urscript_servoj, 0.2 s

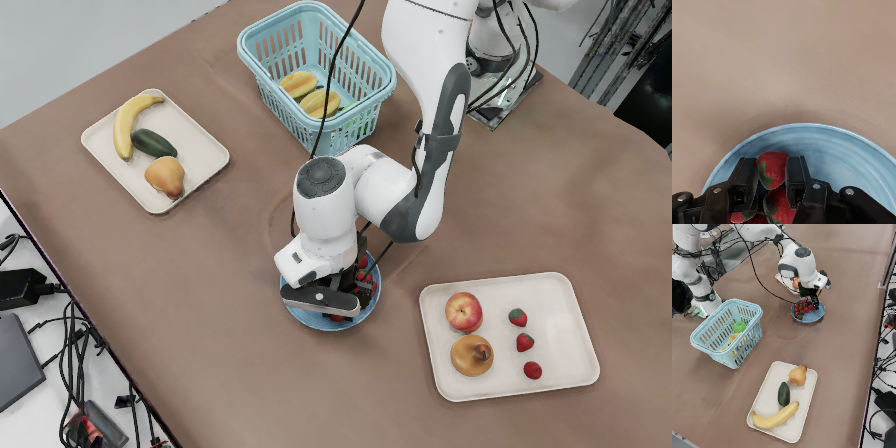R joints 10 34 5 -109 15 151 -33, 640 198 30, 11 22 -97, 58 -80 -11, 23. Camera 839 410 966, -31 -34 -89, -74 67 0
servoj([0.1819, 0.5950, 0.0804, -1.9084, 0.2642, 2.6419, -0.5777])
rq_move(161)

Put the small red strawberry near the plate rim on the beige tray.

servoj([0.1783, 0.5608, 0.0771, -1.9239, 0.2641, 2.6225, -0.5791])
rq_move(253)
